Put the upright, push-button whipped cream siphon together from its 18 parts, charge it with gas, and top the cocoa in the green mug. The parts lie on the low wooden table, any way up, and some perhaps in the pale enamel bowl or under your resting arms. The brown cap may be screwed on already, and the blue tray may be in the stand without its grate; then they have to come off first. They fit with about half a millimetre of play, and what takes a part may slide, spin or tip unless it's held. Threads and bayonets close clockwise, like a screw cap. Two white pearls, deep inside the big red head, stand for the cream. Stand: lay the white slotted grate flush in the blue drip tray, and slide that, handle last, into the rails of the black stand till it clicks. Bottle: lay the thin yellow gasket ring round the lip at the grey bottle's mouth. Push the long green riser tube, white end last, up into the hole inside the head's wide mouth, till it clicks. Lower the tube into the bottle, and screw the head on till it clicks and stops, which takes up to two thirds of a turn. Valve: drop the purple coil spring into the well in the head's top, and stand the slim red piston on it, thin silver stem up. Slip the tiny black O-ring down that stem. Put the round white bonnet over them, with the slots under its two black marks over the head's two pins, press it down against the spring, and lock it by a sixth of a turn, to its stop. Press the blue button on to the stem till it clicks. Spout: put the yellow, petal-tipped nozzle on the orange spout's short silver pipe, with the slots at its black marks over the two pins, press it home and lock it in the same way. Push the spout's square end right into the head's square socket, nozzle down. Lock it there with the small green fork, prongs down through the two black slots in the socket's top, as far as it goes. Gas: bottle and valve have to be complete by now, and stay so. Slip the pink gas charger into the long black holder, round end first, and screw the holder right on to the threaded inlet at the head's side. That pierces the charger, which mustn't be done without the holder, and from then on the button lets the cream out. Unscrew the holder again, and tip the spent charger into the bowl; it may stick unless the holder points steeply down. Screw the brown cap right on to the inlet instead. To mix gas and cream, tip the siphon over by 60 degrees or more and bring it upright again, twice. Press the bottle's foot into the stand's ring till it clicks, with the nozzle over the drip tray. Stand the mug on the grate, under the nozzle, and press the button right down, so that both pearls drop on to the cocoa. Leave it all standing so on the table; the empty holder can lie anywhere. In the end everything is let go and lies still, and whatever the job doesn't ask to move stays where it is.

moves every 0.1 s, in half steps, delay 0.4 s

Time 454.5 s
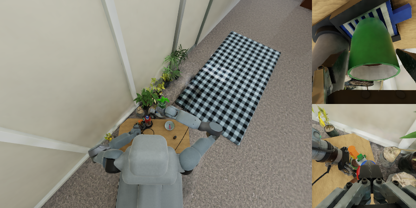C565 R479799359430570514520500598000e609734302 L459859354505586551401499511081e382773266

L495490450
L496486436
L498484436
L498464442
L498446447
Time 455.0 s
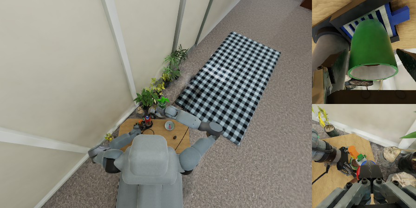C565 R479799359430570514520500598000e609734302 L458858350504586551401498510082e381772264

L504422463
L504408476
L504400487
L504400487
L504400487
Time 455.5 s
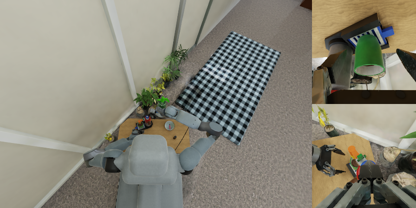C565 R479799359430570514520500598000e609734302 L457848336504586550401498511082e375767259

L504400487
L504436495
L504472501
L500496500
hold
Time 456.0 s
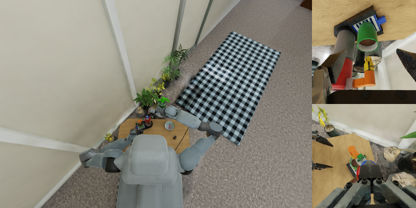C565 R479799359430570514520500598000e609734302 L456825332504587550401498511082e372764258

hold
R500516500
R501530498
R501530496
R499526496e499486510
R498522499e498480512
R503524499
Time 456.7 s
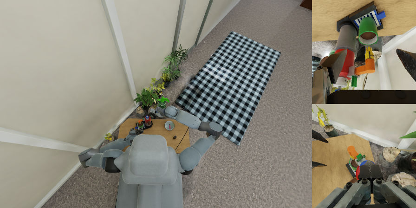C565 R479801359430570515520499598000e609734302 L457822332505586551401499511082e371763259

R500514500
R498512499
R497516497e497488510
R499514496e496482511
R501516496
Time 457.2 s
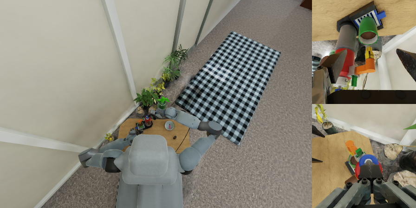C565 R479806359430570515520500598000e608733303 L457822332505586551401499511082e371763259

R501522496
R502520494
R504518495
R504514495e498492506
R502512494e498492506
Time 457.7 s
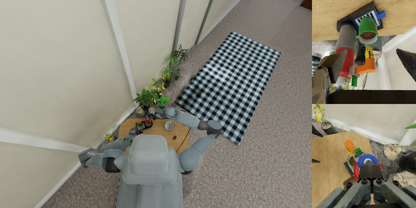C565 R478807359429569515520499598000e608731305 L457822332505586551401499511082e371763259

R502510494
R502510494
R502510494
R502510494
R502510494
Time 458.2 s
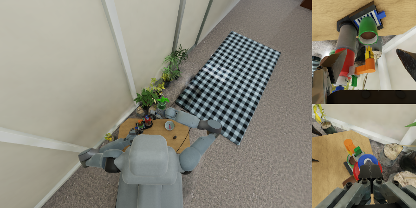C565 R478808359430569515520499598000e608730305 L457822332505586551401499511082e371763259

R502508494
R501506496
R501506496
R501506496
R503506497
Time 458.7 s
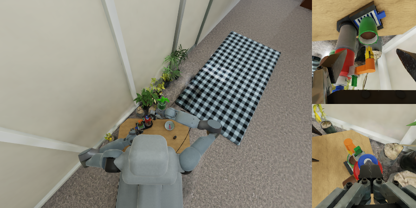C565 R478809359430569515520499598000e608730305 L457822332505586551401499511082e371763259

R503506497
R503506497
R503506497
R503506497
R503506497
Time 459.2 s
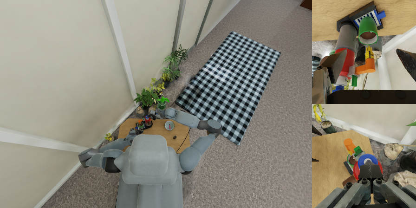C565 R478809359430569515520499598000e607730305 L457822332505586551401499511082e371763259

R503506497
R503506497
R501506496
R501506496
R503506497
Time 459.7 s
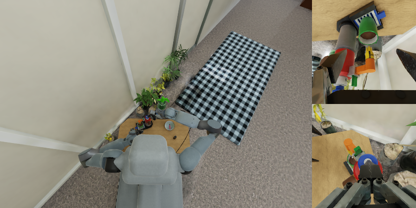C565 R478809359430569515520499598000e608730305 L457822332505586551401499511082e371763259

R503490497
R503474497
R504458493500500500540
R505448491502500501540
R507440485501500503540e520462490
R508434484503500503540e521454488
R513438481504498501540
R512438477502498501528
R504458487501498503513
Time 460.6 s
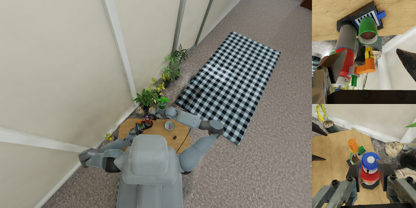C565 R480801356431571514521501598040e610726304 L457822332505586551401499511082e371763259

R496474499
R497488503
R497488503
R496488505
R497490503
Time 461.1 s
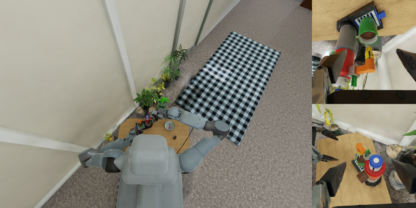C565 R483792352430571514520501598079e614720301 L457822332505586551401499511082e371763259

R497492503
R497492503
R497492503
R497492503
R497492503
R497494501
R498496499
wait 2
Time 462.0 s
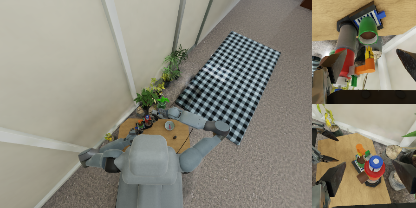C565 R483792353430570514520500598080e614720300 L457821332505586551401499511082e371763259

hold
hold
hold
hold
hold
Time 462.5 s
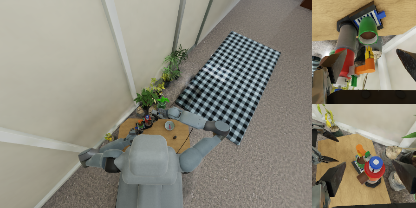C565 R483791352430570514520500598080e614720300 L457821332505586551401499511082e371763259

hold
hold
hold
hold
hold
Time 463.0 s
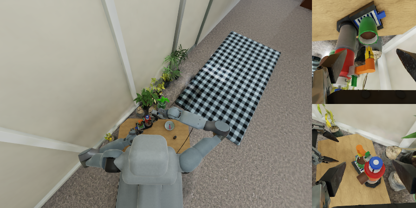C565 R483791352430570514520500598080e614720300 L457821332505586551401499511082e371763259

hold
hold
hold
hold
hold
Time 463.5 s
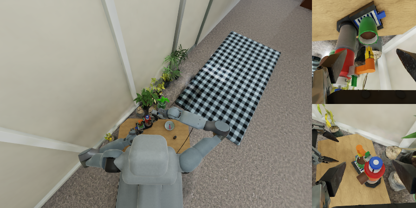C565 R483791352430570514520500598080e614720300 L457821332505586551401499511082e371763259

done
